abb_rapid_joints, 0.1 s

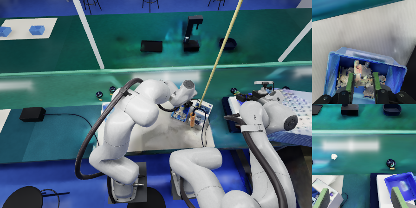R joints 3 -57 -57 -152 -1 154 -53, 352 -547 390, 84 1 -55, 1 -100 0, 86. L joints -29 28 -15 -115 20 147 -45, 456 -234 68, 11 -3 -99, -20 -98 0, 26. Camera -178 6 1176, 52 -3 -85, -6 -100 0
T_ROB_R: MoveAbsJ [2.9,-56.6,-57.3,-152.5,-1.2,154.0,-53.2], vmax, fine, tool0;
T_ROB_R: g_MoveTo 85.6;
T_ROB_L: MoveAbsJ [-28.8,28.2,-15.3,-115.1,19.7,146.7,-45.0], vmax, fine, tool0;
T_ROB_L: g_MoveTo 26.4;

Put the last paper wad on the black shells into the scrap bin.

T_ROB_L: MoveAbsJ [-29.5,31.2,-14.3,-113.8,20.9,148.3,-45.7], vmax, fine, tool0;
T_ROB_L: g_MoveTo 0.0;
